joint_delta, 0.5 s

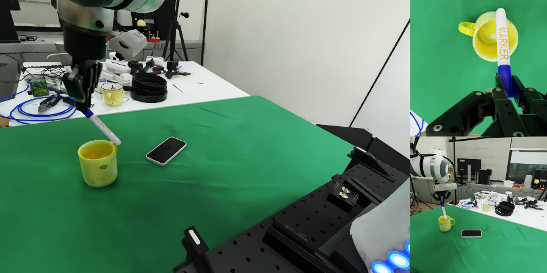R joints 6 33 21 -117 -10 156 -27, 556 307 223, 9 15 -98, -85 53 1, 18. Camera 43 355 459, 66 -53 -53, -55 -83 13

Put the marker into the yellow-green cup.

R510507497505503523522482
